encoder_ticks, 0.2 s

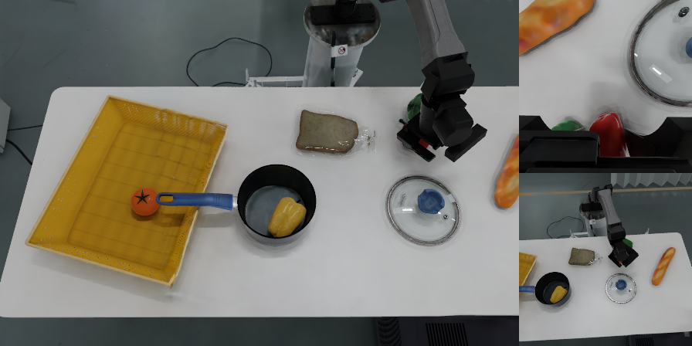R joints 10 139 123 -65 -17 -21, 457 115 22, 10 32 -94, 55 -81 -22, 74. Camera 904 -319 853, -40 3 -91, 6 100 0
2160,3633,3447,1313,1852,1808,74

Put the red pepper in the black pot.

2156,3632,3447,1309,1856,1808,74
